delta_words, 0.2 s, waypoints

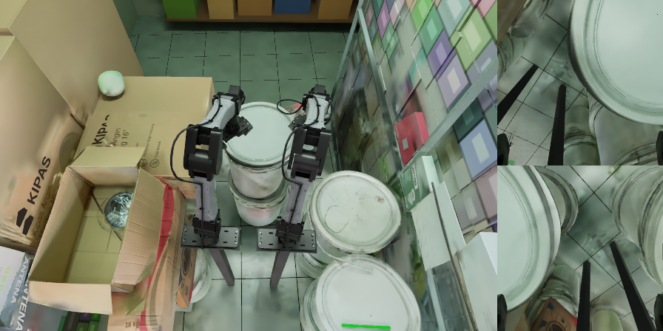R 202 992 682, 0 100 9, 73 6 -68, 97. L -81 993 684, 2 100 8, 79 -6 60, 97. Camera 2060, -2 87 50, 100 2 0

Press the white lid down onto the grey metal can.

R right 2 up 9 near 2 tipaway 2 open 1 L up 11 tipaway 2 tipright 1 open 1
